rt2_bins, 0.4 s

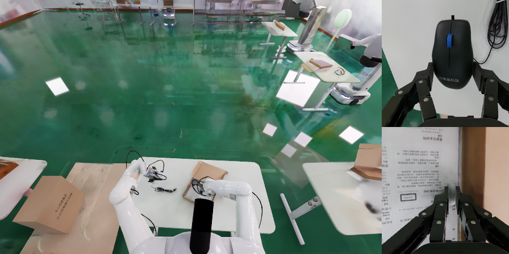R 512 -72 28, 38 6 -92, 84 -43 32, 10. L 558 328 126, 31 -6 -95, -93 18 -31, 56. Camera -68 36 1406, 68 0 -73, 0 -100 1

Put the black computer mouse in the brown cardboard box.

0 127 128 133 128 130 127 192 128 128 128 128 128 128 215
